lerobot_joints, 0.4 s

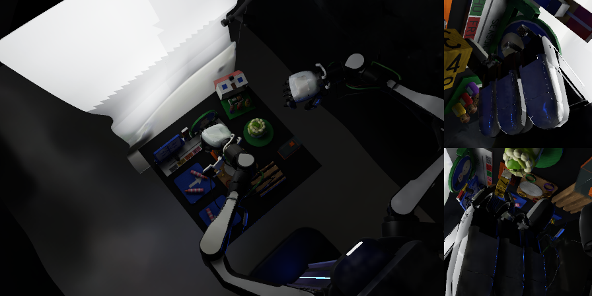R joints -14 -39 81 -99 56 28, 407 -290 161, -43 44 -79, -71 -70 0, 25, tips 40 96 67, 43 46 72, 23 74 5, 38 72 -9, 49 71 -26. L joints 18 -97 80 83 54 -18, 513 -2 52, -2 -32 -95, 100 -8 0, 25, tips 34 -98 74, 34 -46 75, 17 -76 7, 31 -76 -4, 42 -79 -24. Camera 215 248 1392, 21 -19 -96, -68 -74 0
{"right_j1.pos": -14.4, "right_j2.pos": -39.1, "right_j3.pos": 80.7, "right_j4.pos": -98.9, "right_j5.pos": 55.6, "right_j6.pos": 28.1, "right_grip.pos": 26, "right_thumb_x.pos": 40.5, "right_thumb_y.pos": 96.4, "right_thumb_z.pos": 66.9, "right_index_x.pos": 43.1, "right_index_y.pos": 46.0, "right_index_z.pos": 72.4, "right_middle_x.pos": 23.1, "right_middle_y.pos": 74.3, "right_middle_z.pos": 4.5, "right_ring_x.pos": 38.1, "right_ring_y.pos": 71.8, "right_ring_z.pos": -9.5, "right_little_x.pos": 49.4, "right_little_y.pos": 70.5, "right_little_z.pos": -26.0, "left_j1.pos": 18.1, "left_j2.pos": -97.2, "left_j3.pos": 80.3, "left_j4.pos": 83.2, "left_j5.pos": 53.9, "left_j6.pos": -17.5, "left_grip.pos": 26, "left_thumb_x.pos": 34.0, "left_thumb_y.pos": -97.7, "left_thumb_z.pos": 73.8, "left_index_x.pos": 34.5, "left_index_y.pos": -45.8, "left_index_z.pos": 75.4, "left_middle_x.pos": 17.2, "left_middle_y.pos": -76.4, "left_middle_z.pos": 7.4, "left_ring_x.pos": 31.0, "left_ring_y.pos": -75.6, "left_ring_z.pos": -3.7, "left_little_x.pos": 42.2, "left_little_y.pos": -79.5, "left_little_z.pos": -24.2}

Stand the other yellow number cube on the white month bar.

{"right_j1.pos": -14.4, "right_j2.pos": -39.1, "right_j3.pos": 80.7, "right_j4.pos": -98.9, "right_j5.pos": 55.6, "right_j6.pos": 28.1, "right_grip.pos": 30, "right_thumb_x.pos": 40.5, "right_thumb_y.pos": 96.2, "right_thumb_z.pos": 66.9, "right_index_x.pos": 43.1, "right_index_y.pos": 46.7, "right_index_z.pos": 72.2, "right_middle_x.pos": 23.1, "right_middle_y.pos": 74.3, "right_middle_z.pos": 4.5, "right_ring_x.pos": 38.1, "right_ring_y.pos": 71.8, "right_ring_z.pos": -9.5, "right_little_x.pos": 49.4, "right_little_y.pos": 70.5, "right_little_z.pos": -26.0, "left_j1.pos": 18.5, "left_j2.pos": -97.7, "left_j3.pos": 80.6, "left_j4.pos": 83.8, "left_j5.pos": 54.1, "left_j6.pos": -17.7, "left_grip.pos": 11, "left_thumb_x.pos": 34.0, "left_thumb_y.pos": -97.8, "left_thumb_z.pos": 73.8, "left_index_x.pos": 34.4, "left_index_y.pos": -45.7, "left_index_z.pos": 75.4, "left_middle_x.pos": 17.1, "left_middle_y.pos": -76.4, "left_middle_z.pos": 7.4, "left_ring_x.pos": 31.0, "left_ring_y.pos": -75.6, "left_ring_z.pos": -3.7, "left_little_x.pos": 42.2, "left_little_y.pos": -79.5, "left_little_z.pos": -24.2}
